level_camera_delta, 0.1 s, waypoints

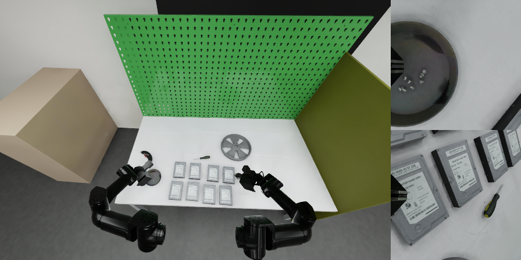R 326 1206 474, -60 69 41, 56 0 83, 0. L -389 1249 488, 25 94 21, 66 0 -76, 4. Camera 1299, 0 79 62, 100 0 0

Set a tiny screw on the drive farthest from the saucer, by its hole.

R498504501500500500500 L530485501500500501496
